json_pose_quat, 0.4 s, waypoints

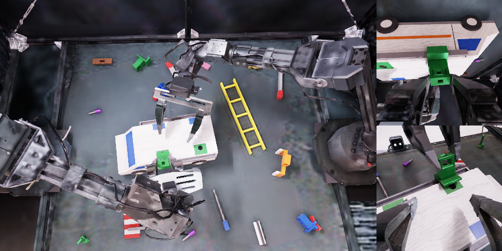R 30 50 142, -88 29 -38, 31 95 2, 68. L -42 79 148, 62 17 -76, -17 98 8, 28. Camera -188 29 822, 34 -2 -94, -3 -100 1
{"right": {"position": [0.030, 0.050, 0.142], "rotation": [0.549, -0.125, -0.821, -0.095], "gripper": 0.068}, "left": {"position": [-0.042, 0.079, 0.148], "rotation": [0.338, -0.069, 0.937, 0.065], "gripper": 0.028}}

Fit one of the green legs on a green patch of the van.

{"right": {"position": [0.029, 0.050, 0.143], "rotation": [0.545, -0.132, -0.823, -0.094]}, "left": {"position": [-0.030, 0.079, 0.148], "rotation": [0.303, -0.069, 0.948, 0.070], "gripper": 0.000}}
